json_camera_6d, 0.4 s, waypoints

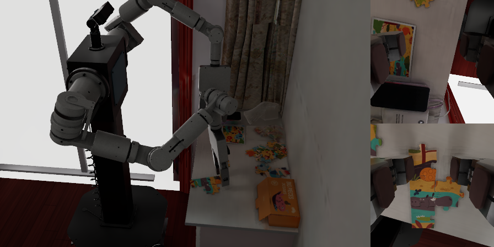R 170 248 1859, 15 80 58, 18 55 -81, 71. L 141 -21 2090, 0 92 39, -100 1 -3, 102. Camera 1284, 0 -83 -56
{"right": {"position": [0.170, 0.248, 1.859], "rotation": [0.973, -0.225, 0.061, 0.179, 0.553, -0.814], "gripper": 0.071}, "left": {"position": [0.141, -0.021, 2.090], "rotation": [0.030, 0.388, -0.921, -1.000, 0.010, -0.029], "gripper": 0.102}}

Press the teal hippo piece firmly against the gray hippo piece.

{"right": {"position": [0.133, 0.265, 1.835], "rotation": [0.984, -0.122, 0.133, 0.179, 0.551, -0.815], "gripper": 0.046}, "left": {"position": [0.143, -0.021, 2.088], "rotation": [0.028, 0.386, -0.922, -1.000, 0.012, -0.026], "gripper": 0.101}}
